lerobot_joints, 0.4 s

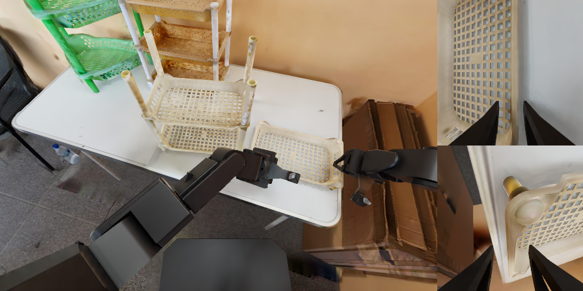R joints -45 65 91 -99 62 31 -6, 461 -352 37, 39 14 -91, 29 92 27, 41. L joints 20 0 -48 80 -29 -52 -30, 460 -133 22, 29 -53 -80, -84 26 -47, 29. Torso joints 40. Base. Camera 219 26 586, 50 0 -87, 0 -100 0
{"right_j1.pos": -44.5, "right_j2.pos": 64.8, "right_j3.pos": 91.3, "right_j4.pos": -99.0, "right_j5.pos": 61.6, "right_j6.pos": 31.2, "right_j7.pos": -6.0, "right_grip.pos": 41, "left_j1.pos": 19.8, "left_j2.pos": 0.2, "left_j3.pos": -48.1, "left_j4.pos": 80.5, "left_j5.pos": -28.7, "left_j6.pos": -52.2, "left_j7.pos": -30.4, "left_grip.pos": 29, "t1.pos": 40.0, "forward.pos": 0.0, "left.pos": 0.0, "turn_left.pos": 0.0}

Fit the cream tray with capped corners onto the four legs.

{"right_j1.pos": -44.3, "right_j2.pos": 64.2, "right_j3.pos": 91.4, "right_j4.pos": -98.0, "right_j5.pos": 61.7, "right_j6.pos": 30.9, "right_j7.pos": -6.0, "right_grip.pos": 42, "left_j1.pos": 21.1, "left_j2.pos": 0.3, "left_j3.pos": -50.1, "left_j4.pos": 78.9, "left_j5.pos": -27.9, "left_j6.pos": -50.2, "left_j7.pos": -30.3, "left_grip.pos": 29, "t1.pos": 40.0, "forward.pos": 0.1, "left.pos": 0.0, "turn_left.pos": 0.0}
